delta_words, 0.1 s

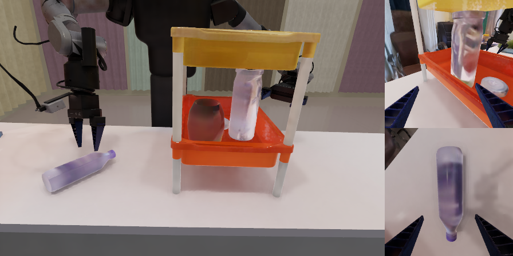R -294 329 601, 1 94 -33, -78 21 59, 92. L 306 228 793, -60 3 -80, -80 -5 60, 100. Camera 412, 2 40 92, 100 -4 0

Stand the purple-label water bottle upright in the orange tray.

R left 1 down 26 near 7 cw 1 close 2 L right 0 tipaway 0 open 1
